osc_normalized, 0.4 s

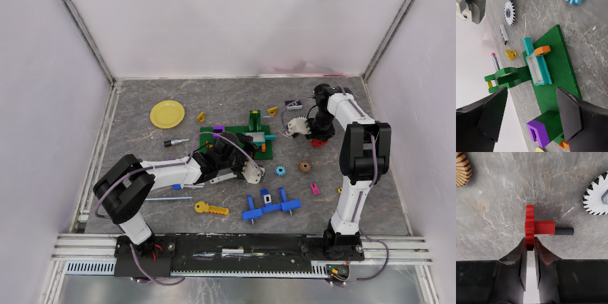R 392 -319 58, -1 3 -100, 99 13 0, 10. L 321 -36 109, 45 -71 -54, -52 28 -81, 70. Camera -160 0 962, 48 4 -88, 2 -100 -3

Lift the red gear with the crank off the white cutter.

[0.038, -0.008, 0.224, -0.088, -0.109, -0.130, 1.00, 0.000, 0.000, 0.000, 0.000, 0.000, 0.000, -0.62]
